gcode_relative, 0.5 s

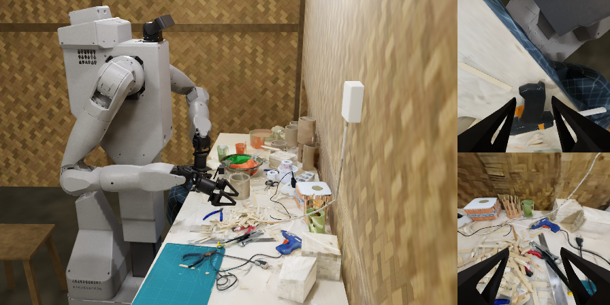R 449 -260 150, 93 -3 -37, -2 -100 4, 89. L 249 104 34, -7 -6 -100, -72 69 1, 61. Camera 582 -1752 883, -10 93 -34, 99 10 0

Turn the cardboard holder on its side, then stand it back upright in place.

T1 G91 G1 X0.0 Y0.0 Z0.0 A0.0 B0.0 C0.0 S89.0
T2 G91 G1 X27.0 Y-2.1 Z100.5 A-1.0 B0.8 C1.9 S41.0
